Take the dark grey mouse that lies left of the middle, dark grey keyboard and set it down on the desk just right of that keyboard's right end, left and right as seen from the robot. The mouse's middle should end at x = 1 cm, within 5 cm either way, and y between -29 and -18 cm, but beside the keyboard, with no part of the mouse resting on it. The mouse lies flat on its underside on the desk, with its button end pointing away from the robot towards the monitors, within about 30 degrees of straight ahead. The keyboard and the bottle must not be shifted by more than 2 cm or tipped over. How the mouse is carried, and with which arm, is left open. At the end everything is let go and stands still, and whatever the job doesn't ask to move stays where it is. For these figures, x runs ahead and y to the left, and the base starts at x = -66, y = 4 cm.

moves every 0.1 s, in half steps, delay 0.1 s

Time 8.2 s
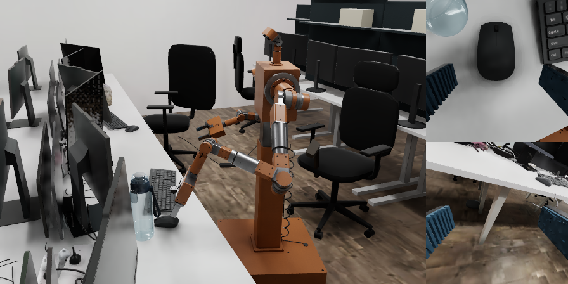C520 R475704839407535496484469594088e620684865 L460701596458591505510500599088e564661579 E500547

hold
hold
L496510500
L490520500
L488526500
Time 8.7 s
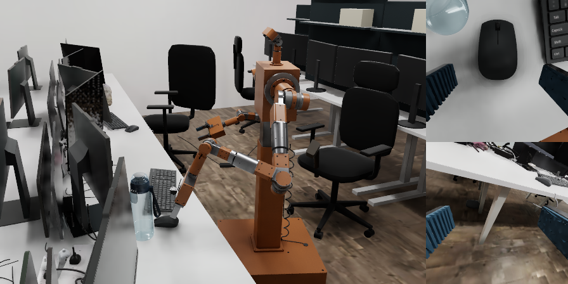C520 R475704839407535496484469594088e620684865 L460703595459591504510500599088e563661579 E500547

L490520502
L490520502
L488524502
L488526502
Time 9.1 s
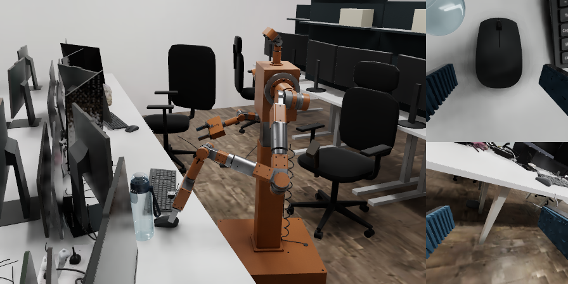C520 R475704839407535496484469594088e620684865 L458707595459591504510500599088e562663581 E500547

L490518502
L490518502
L490524502
L494518502
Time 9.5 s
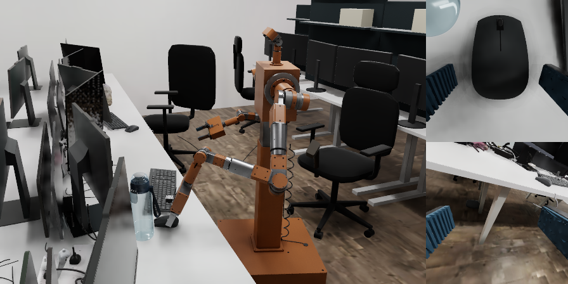C520 R475704839407535496484469594088e620684865 L455712595459591504510500599088e561664582 E500547

L494514502
L492514502
L496508500500500500460
L498502500500500500460
